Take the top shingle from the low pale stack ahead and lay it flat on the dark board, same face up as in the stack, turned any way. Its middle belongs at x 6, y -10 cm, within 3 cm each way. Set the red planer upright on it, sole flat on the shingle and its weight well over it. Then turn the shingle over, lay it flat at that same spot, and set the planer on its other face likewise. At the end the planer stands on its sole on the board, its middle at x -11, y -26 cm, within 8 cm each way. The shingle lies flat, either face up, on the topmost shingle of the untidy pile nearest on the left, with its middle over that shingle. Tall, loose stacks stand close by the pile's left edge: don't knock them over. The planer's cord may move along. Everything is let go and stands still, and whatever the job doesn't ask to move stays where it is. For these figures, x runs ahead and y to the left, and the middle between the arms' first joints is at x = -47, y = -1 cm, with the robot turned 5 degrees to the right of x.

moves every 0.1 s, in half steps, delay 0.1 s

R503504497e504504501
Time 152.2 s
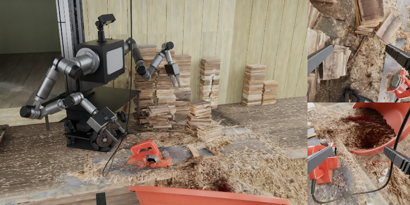C520 R455670586573562472464501407093e335649618 L542656769530595489534479408093e483625738

R505518492503502503500e516512503
R516534486506506504500e535526502
R529548481507508508500e555536504
R541558479510510509500e575544502
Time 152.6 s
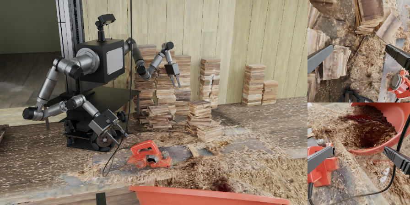C520 R459676583571565472460503408093e342653618 L542656769530595489534479408093e483625738

R554566485514508510500e589546504
R569570496517506511500e606544504
R583568511517504513500e620540503
R594562525516500515500e632530501
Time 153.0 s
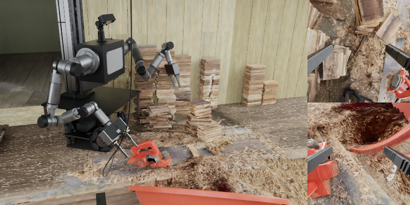C520 R473691581564573476455511411093e364661618 L542656769530595489534479408093e483625738

R605552538515496518500e642520499
R611536549513492519500e647506500
R610518558511488517500e645492501
R606502564507484519500e639480503
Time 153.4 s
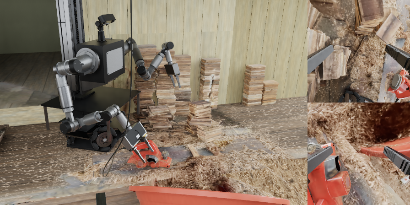C520 R496700591554583488458514411093e393663618 L542656769530595489534479408093e483625738

R600488564502482518500e635468502
R589476559498482518500e624458502
R574468552496484518500e611452502
R561462544493486517500e595450504
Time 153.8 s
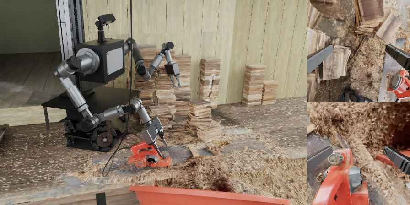C520 R515697604543590494468509406093e419656619 L542656769530595489534479408093e483625738

R546460532490488514500e579452506
R534464524491490512500e560460506
R523472515493492509500e542468504
R512484509495496504500e522482503
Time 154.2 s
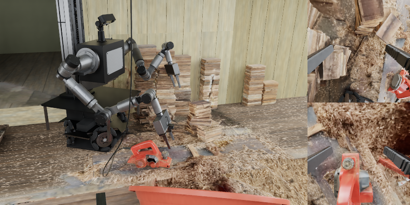C520 R524689609536593492474501403093e433648620 L542656769530595489534479408093e483625738

R501494502e507496502
hold
hold
hold
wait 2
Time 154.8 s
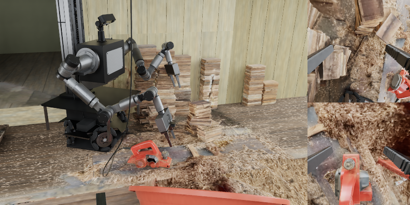C520 R524689609535593491475501403093e435646620 L542656769530595489534479408093e483625738

hold
hold
R496510506501500504492
R491522512500500506492
R490524512500498506500
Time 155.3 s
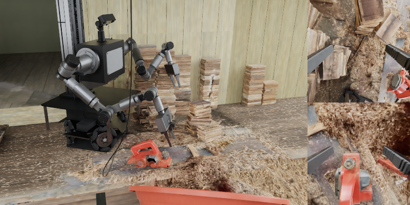C520 R523690611533594491475500403087e434646620 L542656769530595489534479408093e483625738

R491524512502498506500
R491524512502500506500
R491520512
R491520512502500506492
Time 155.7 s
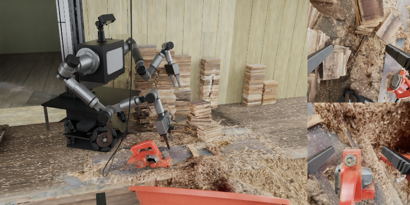C520 R521695613529595493476500403086e434647621 L542656769530595489534479408093e483625738

R490524512503498508492
R490524512500498506495
R491522512500500506500
R492524513502500506500
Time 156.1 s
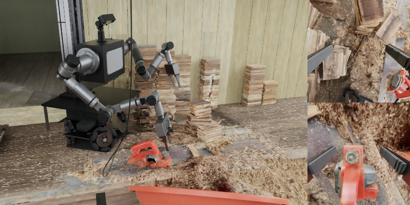C520 R518701616524597494476500403079e434647622 L542656769530595489534479408093e483625738

R493520511
R491520510501500504491
R491524510501500508491
R491524512501498508495
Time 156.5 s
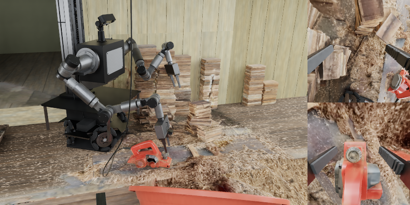C520 R516706618519598495476500403072e434647623 L542656769530595489534479408093e483625738

R491524512502498506500
R491524512502500506500
R493520509
R494522506501500502493
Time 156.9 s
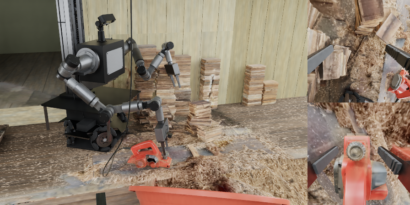C520 R515710620516599496477500403072e434647624 L542656769530595489534479408093e483625738

R495526504501500502493
R497522503
R498522501500500500492
R496526501500500500492
